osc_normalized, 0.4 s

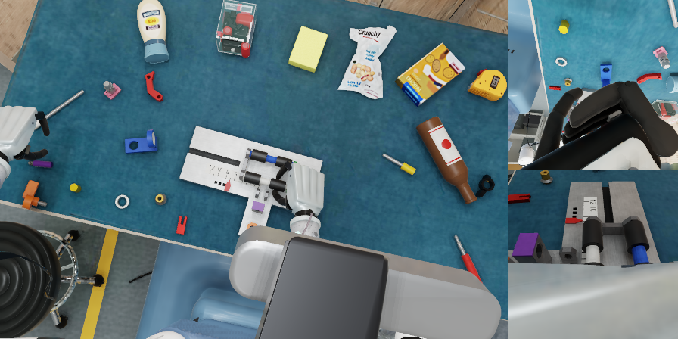R 380 -14 42, 7 77 -64, 100 -9 1, 25, tips -31 81 134, -35 120 133, -30 80 72, -46 83 67, -64 89 60. L 346 469 182, 8 -48 -87, 98 21 -3, 28, tips 34 79 134, 39 122 132, 32 81 71, 49 85 65, 65 90 57. Camera 194 1 1125, 19 4 -98, 20 -98 0

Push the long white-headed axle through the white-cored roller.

[0.000, 0.000, 0.000, 0.000, 0.000, 0.000, 1.00, 0.000, 0.000, 0.000, 0.000, 0.000, 0.000, 0.000, 0.000, 0.000, 0.000, 0.000, 0.000, 0.000, 0.000, 0.000, 0.203, 0.392, -0.316, 0.270, 0.151, 0.501, 0.30, 0.000, 0.000, 0.000, 0.000, 0.000, 0.000, 0.000, 0.000, 0.000, 0.000, 0.000, 0.000, 0.000, 0.000, 0.000]
